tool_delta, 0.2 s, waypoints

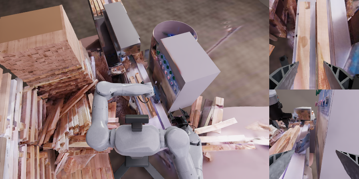R 302 1047 380, -25 24 94, 96 -3 26, 78. L 52 1103 573, -13 90 41, 95 -1 32, 47. Camera 1206, -1 88 48, 100 2 0

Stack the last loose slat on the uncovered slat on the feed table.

L505430501496499497501
